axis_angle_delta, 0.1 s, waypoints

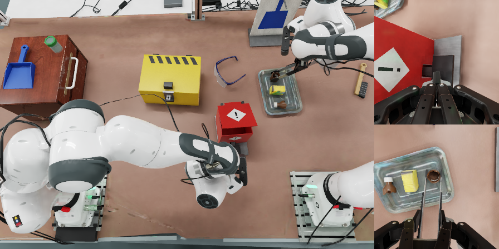R 533 -455 150, -3 -14 -99, 98 -22 0, 42. L 169 -152 46, 60 -38 -70, -78 -11 -62, 0. Camera -39 5 1038, 32 4 -95, -1 -100 -5

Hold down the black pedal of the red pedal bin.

right position: 0.1 0.0 0.3; rotation: 0.16 0.26 -0.95 0.5; gripper: 0.1
left position: -0.1 -0.6 -3.3; rotation: 0.85 0.41 0.33 0.7; gripper: 0.0
